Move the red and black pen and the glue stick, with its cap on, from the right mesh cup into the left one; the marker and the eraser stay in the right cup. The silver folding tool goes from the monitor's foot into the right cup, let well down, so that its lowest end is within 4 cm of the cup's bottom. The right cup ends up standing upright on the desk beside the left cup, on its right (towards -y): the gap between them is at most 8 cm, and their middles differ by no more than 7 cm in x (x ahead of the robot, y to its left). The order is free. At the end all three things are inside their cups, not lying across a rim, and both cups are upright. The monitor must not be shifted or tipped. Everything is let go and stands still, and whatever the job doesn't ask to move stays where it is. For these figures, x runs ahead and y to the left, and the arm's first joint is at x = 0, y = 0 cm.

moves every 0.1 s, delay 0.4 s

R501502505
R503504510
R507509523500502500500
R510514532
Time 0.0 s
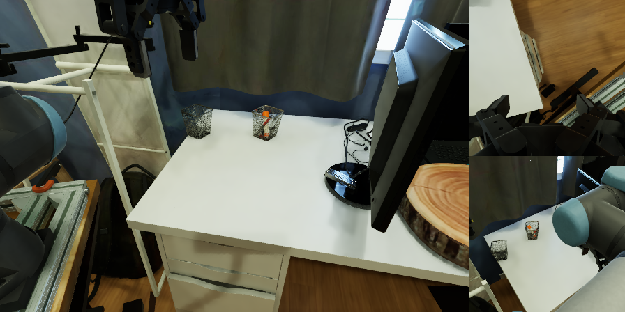C534 R480520328501600500456501410085

R514521548501503500500
R517525556501503500500
R519528565501505500500
R519529566500505500500
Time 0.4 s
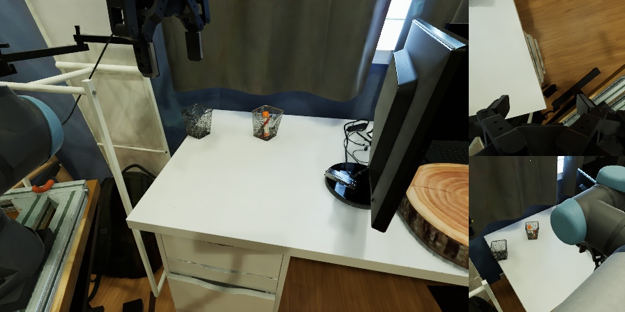C534 R481522334502600500455501411085

R519529567501505500500
R520528567501504500500
R520528567501504500500
R520528568500504500500
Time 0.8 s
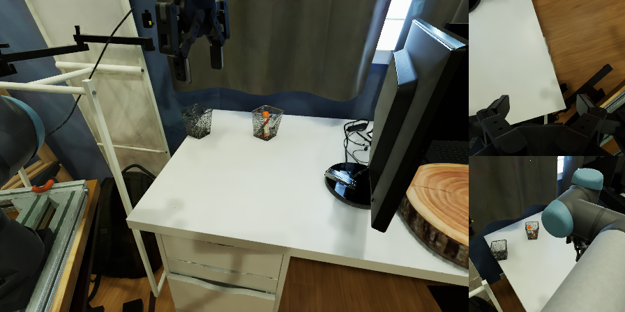C534 R488530354502600501451502413085

R520529567500504500500
R520528567501504500500
R520528567501504500500
R520528567501505500500
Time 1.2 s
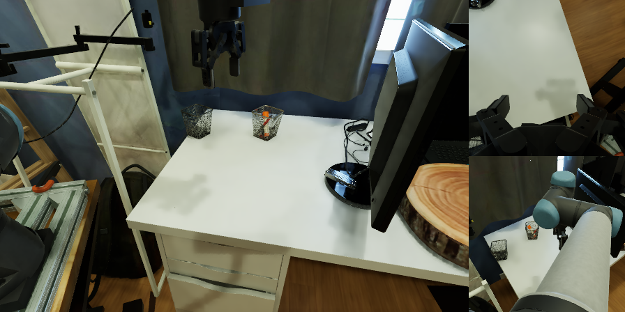C534 R495540379503600502446504416085

R520529568500505500500
R520529567500505500500
R520529567500504500500
R520529567501504500500
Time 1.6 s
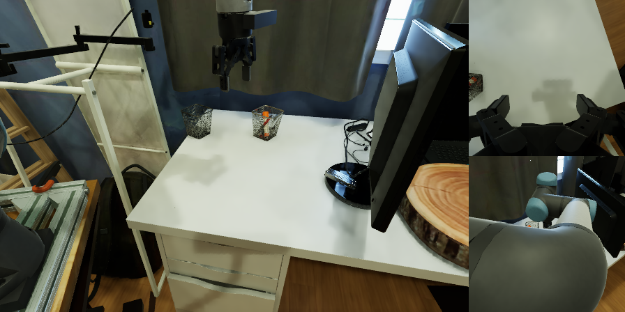C534 R503550404504600503442505419085

R520529567501504500500
R520529567501504500500
R518527561500504500500
R516525555500504500500
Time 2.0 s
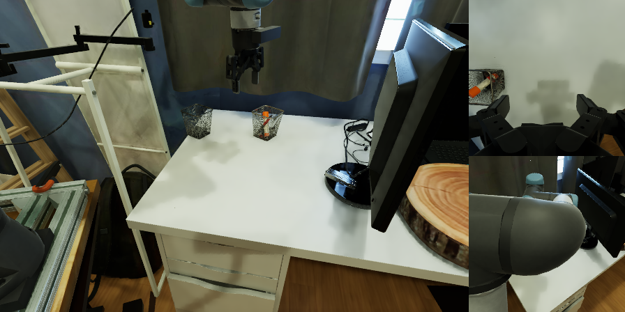C534 R510560429504600504437506422085

R512520543500503501500
R510518536
R506512523500501501500
R504510516
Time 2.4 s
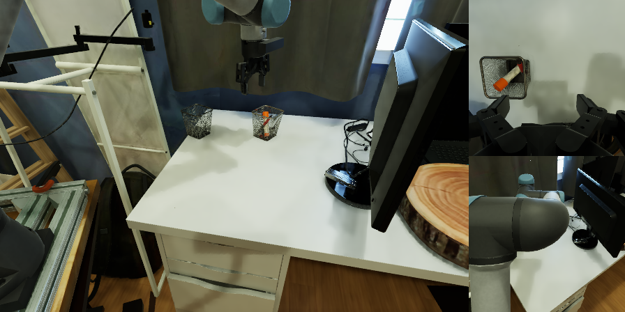C534 R517569452505600505433507426085

R500506506
R499504502
R498503499
R498503499
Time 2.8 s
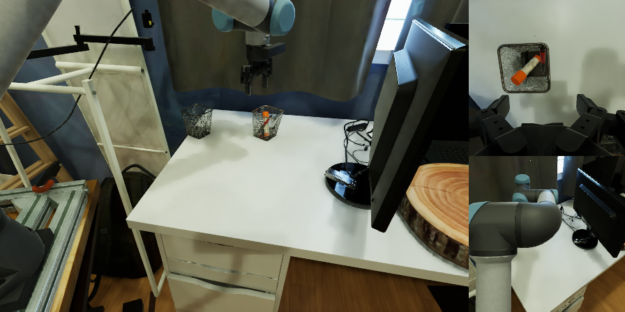C534 R521574465505600505432507428085

R498503499
R498503499
R499502499
R499502499
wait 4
R501504498500500500460
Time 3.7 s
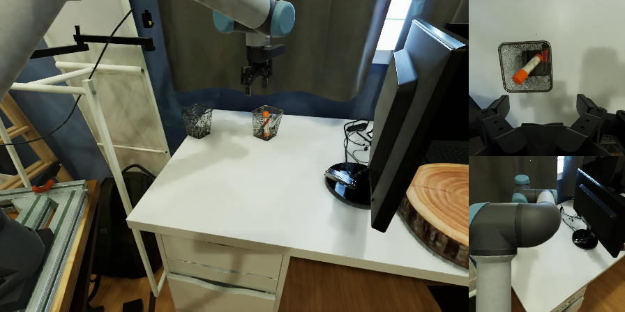C534 R521575466505600505431507428085

R502509496500500500460
R506520491500498500460
R509528487500497500460
R510531486500497500471
R509529488500498500479
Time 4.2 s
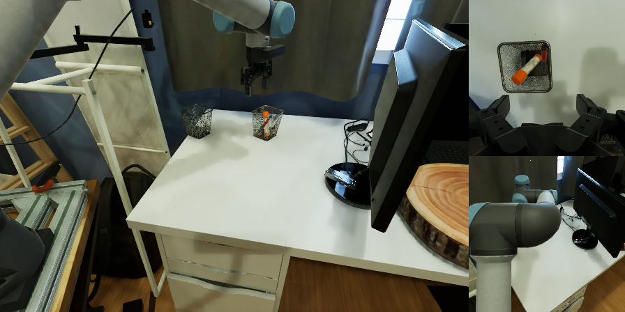C534 R521576465505600505431507428077

R506525492500499500491
R505522495
R503520498
R503520499
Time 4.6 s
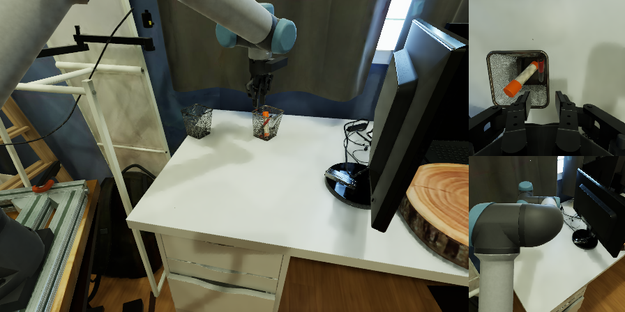C534 R523585461504600505434507426029

R502517499
R502513499
R501507499
R501504499
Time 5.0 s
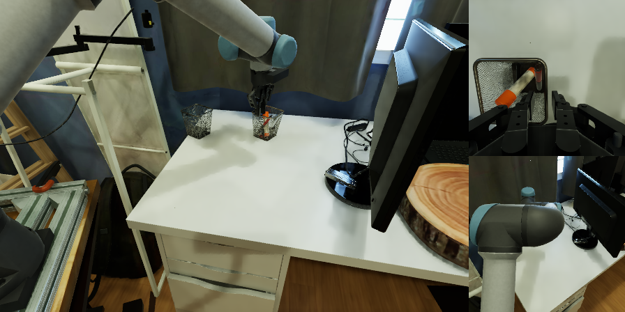C534 R525593460504600505434507425024

R501501499500499500476
R501500500500499500476
R501500500500500500477
R501500500500500500492
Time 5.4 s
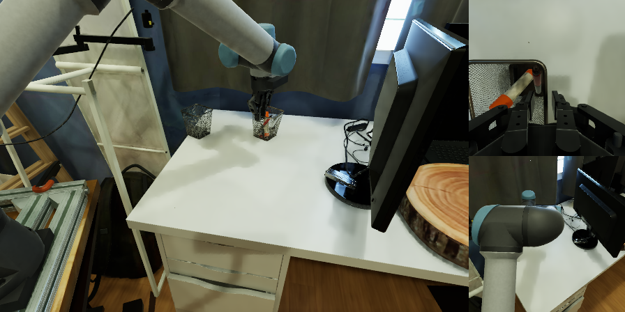C534 R525597460504600505434507425024

hold
hold
hold
hold
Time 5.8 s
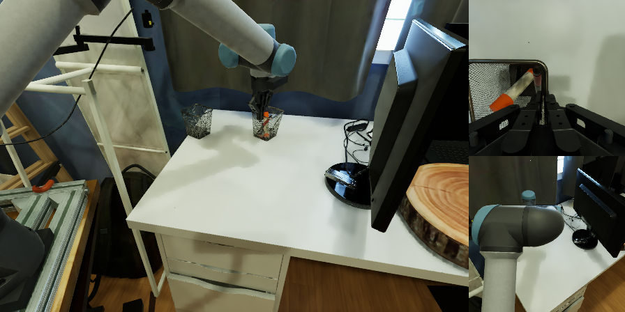C534 R525597460504600505434507425003

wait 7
R498497498
R497494497
R490487493
R486480491
R475481484500496499497
R470485481500494499497
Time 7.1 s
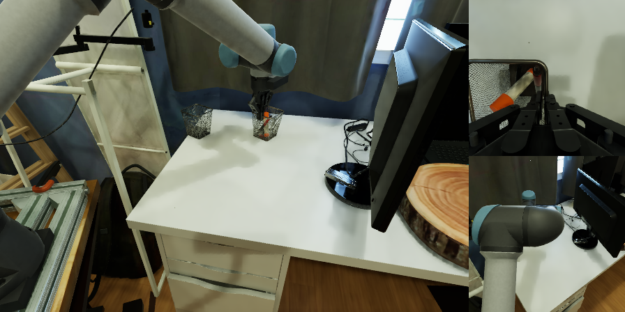C534 R525597460504600505435507424003

R460491475501490499497
R456492473501489500497
R450494470501487500497
R450494470500488500497
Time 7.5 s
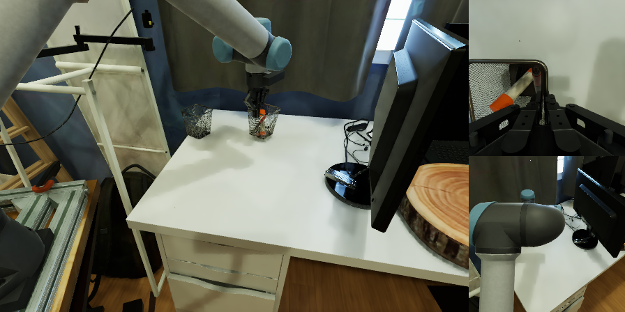C534 R519593455504600505436506423003

R450494470501488499497
R451494471501488499497
R454495473501488499497
R458495475501489499497
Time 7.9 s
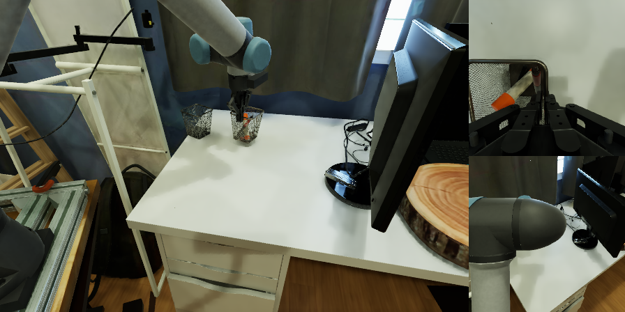C534 R503592444503600505448506415003

R465497480501491499497
R471498483501493499497
R480502489500496500497
R485504492500497500497
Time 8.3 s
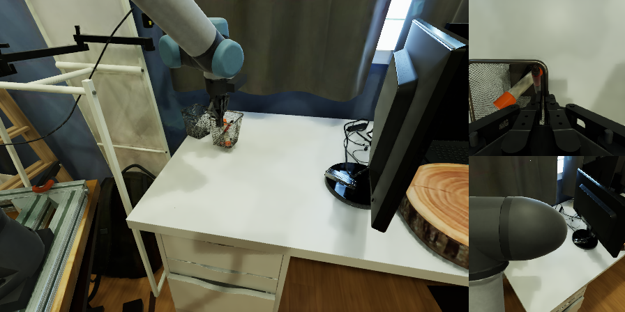C534 R486592433502600506461506408003

R490507497
R492509497
R495508499
R495508499
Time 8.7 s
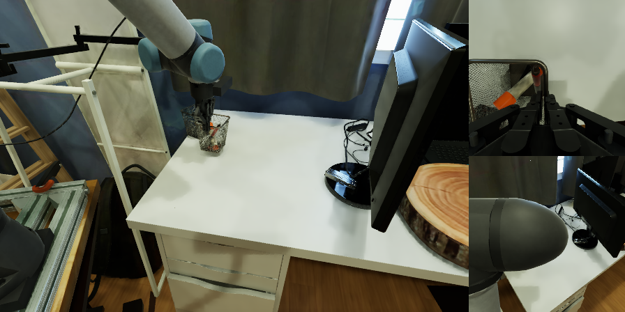C534 R477593427502600506468506406003

R497504500
R497502500
R498499500501499500524
R498499500501499500524
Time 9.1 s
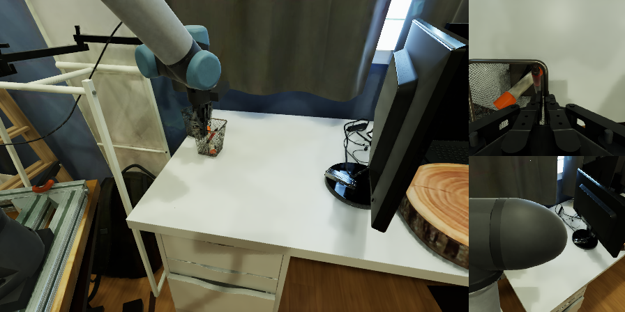C534 R475596426502600506469506405003

R498499500501500500524
R499499500500500499512
hold
hold
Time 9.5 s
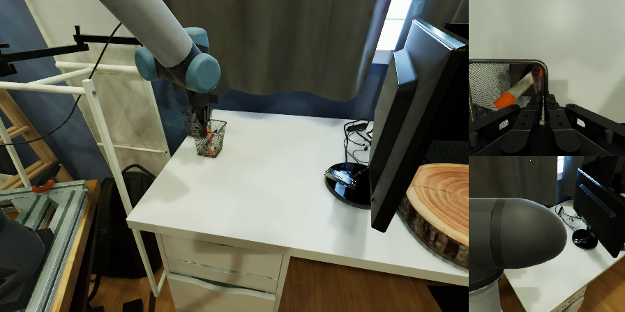C534 R475597425502600506469507405009

hold
hold
hold
hold
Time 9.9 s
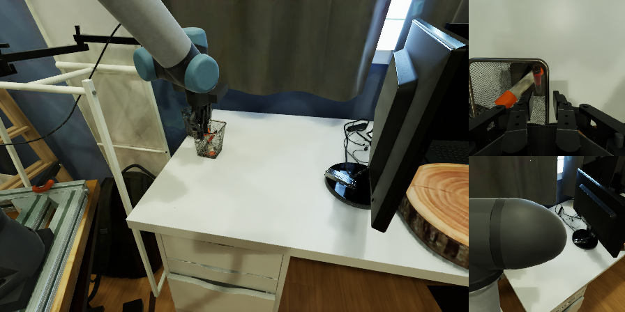C534 R474597425502600507469507405027

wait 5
R500495500
R500489499
R500477499500501501500
R501468500501502501500
R503471504504510503500
R505481508506517505500
R507489513509527510500
R509489516510533513500
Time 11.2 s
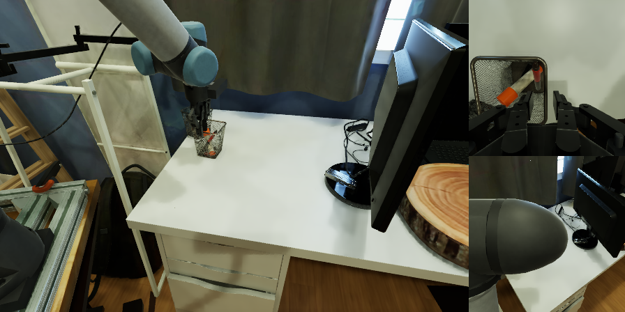C534 R474592425502600506469507405027

R509490517510536515500
R509491517508534516500
R508494514506527514500
R507495511505522512500
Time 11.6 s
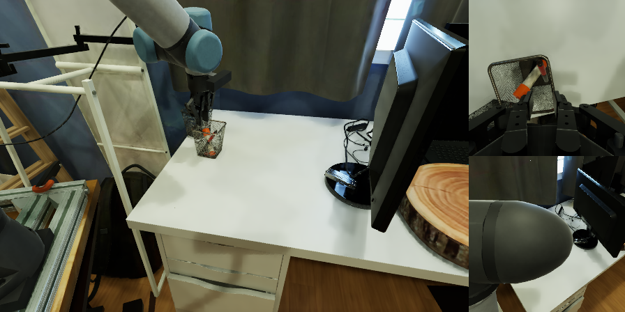C534 R475585428496599515447510416027

R505497507503515508500
R504498505502510506500
R503500503501505503500
R503501502
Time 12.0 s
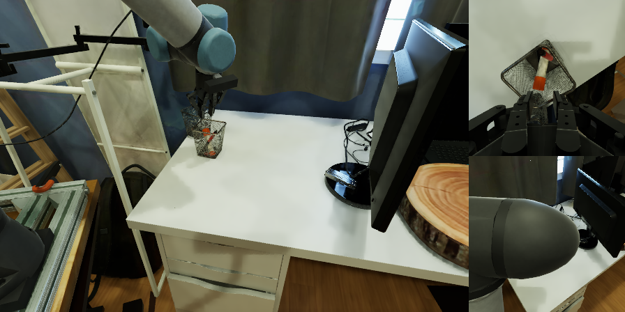C534 R477582433486595528417504444027

R502501501
R502501500
hold
hold
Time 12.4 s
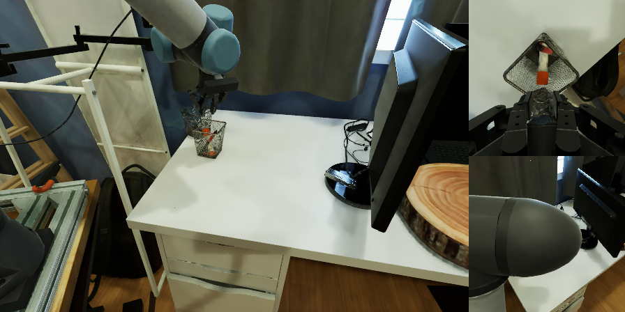C534 R478581435484593532411500454027

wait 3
R500506501
R500511501
R500522501
R499529500
R498530501
R497526502
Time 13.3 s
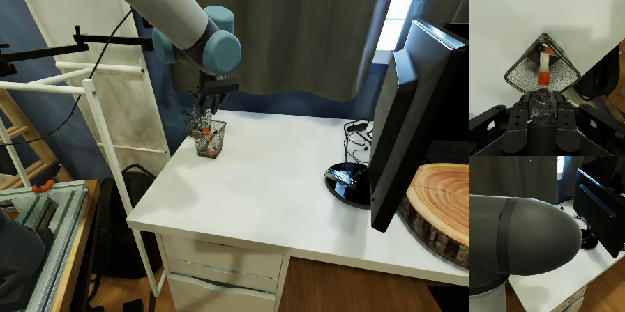C534 R479582435484593532411500455027

R496521503
R496519503
R495517504
R495517504
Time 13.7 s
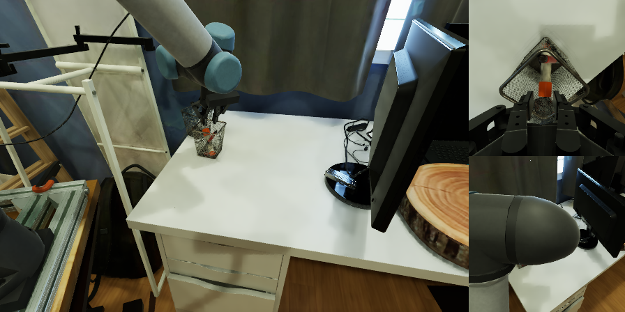C534 R479591436484593532411500455027

R495517505
R495517505
R496514504
R497512504
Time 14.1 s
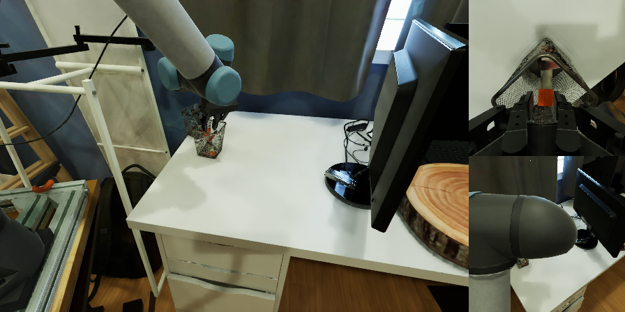C534 R479597437484593532411500455027

R498507502
R498503502
R499500501500499500473
R499500500500499500473
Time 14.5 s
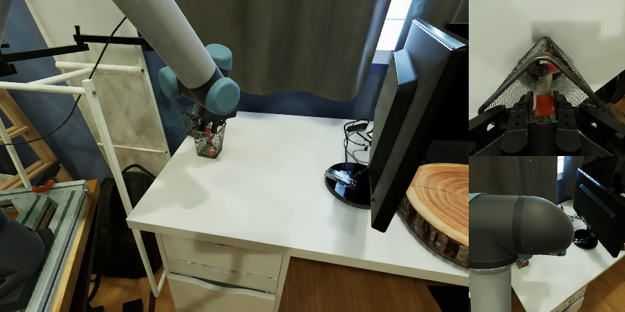C534 R477603438483593532411500455027

R499500500500500500474
R499500500500500500477
R499500500500500500477
R499500500500499500477
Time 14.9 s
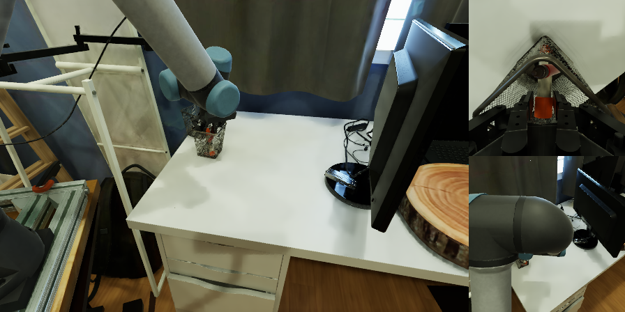C534 R477604439483593532411499455025

hold
hold
hold
hold
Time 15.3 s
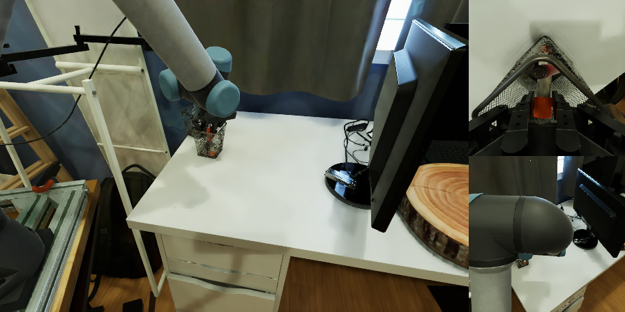C534 R477604439483593532411500455023

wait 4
R500495500
R500490500
R500479500505500502490
R501471501510500504490
R501462502514501506490
R501460502513501506490
R500452502509500504490
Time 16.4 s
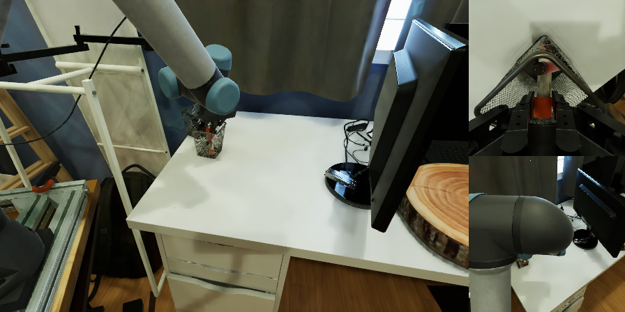C534 R477602439483593532411499454023

R500447503504500502490
R499448504
R499454506
R495469514501498500490
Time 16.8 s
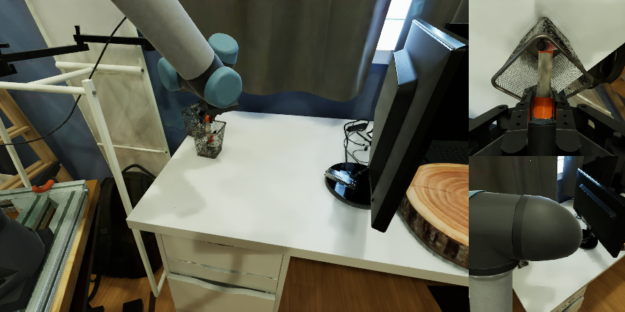C534 R476589440476586545411500455023

R492479522501497499490
R485494537501495499490
R481501547501494499490
R478507553502493500490
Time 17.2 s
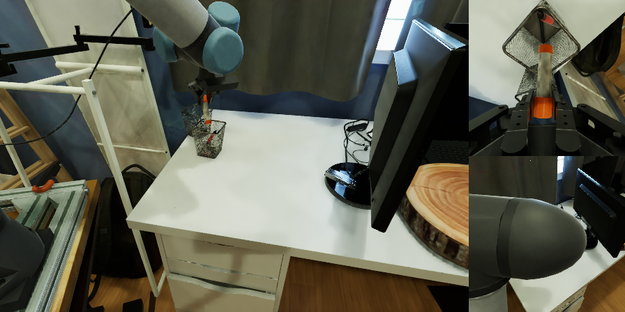C534 R475572441475585547411499454023

R478507552502493500490
R481505544501494500490
R485504537501495499490
R491503524501497500490
